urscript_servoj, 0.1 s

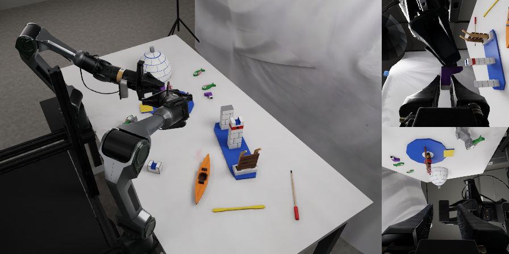R joints 16 86 -59 74 41 94, 261 31 272, 20 87 -45, -96 27 9, 39. L joints -26 69 -25 36 -38 63, 266 71 282, 66 -75 -9, -6 8 -100, 16. Camera -127 -825 1009, 36 63 -69, 86 -50 0
servoj([0.2754, 1.5026, -1.0269, 1.2835, 0.7096, 1.6394]) # right
rq_move(155) # right
servoj([-0.4567, 1.2044, -0.4282, 0.6256, -0.6644, 1.0967]) # left
rq_move(214) # left

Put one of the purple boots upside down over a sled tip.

servoj([0.2911, 1.5312, -1.0453, 1.3031, 0.6902, 1.6065]) # right
rq_move(158) # right
rq_move(252) # left
